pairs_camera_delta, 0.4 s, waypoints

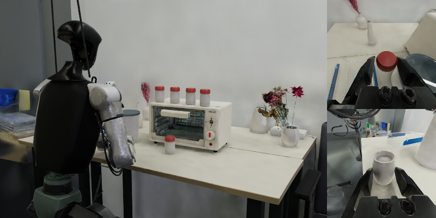R -242 140 1297, -64 9 77, 76 -11 64, 41. L -208 -15 1519, 60 36 72, 75 5 -65, 42. Camera 412, 0 -98 -18

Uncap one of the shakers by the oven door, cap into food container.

R: position x=-7 y=+17 z=+0 rotation rx=+0.2 ry=-1.5 rz=+0.2 grip=-11 | L: position x=-77 y=+72 z=+70 rotation rx=-8.8 ry=-32.4 rz=+1.6 grip=-12
